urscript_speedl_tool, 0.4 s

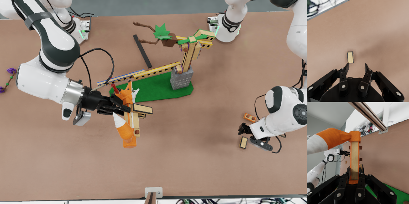R -122 674 209, 79 59 -14, -61 78 -14, 31. L 455 946 160, -10 99 -4, -89 -8 45, 58. Camera 1046, -2 94 34, 100 2 0

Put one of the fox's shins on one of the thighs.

speedl(in_tool([0.000, 0.000, 0.000, 0.00, 0.00, 0.00]), a=5) # right
rq_move(254) # right
speedl(in_tool([-0.014, -0.047, 0.048, 0.07, -0.06, -0.10]), a=5) # left
rq_move(92) # left
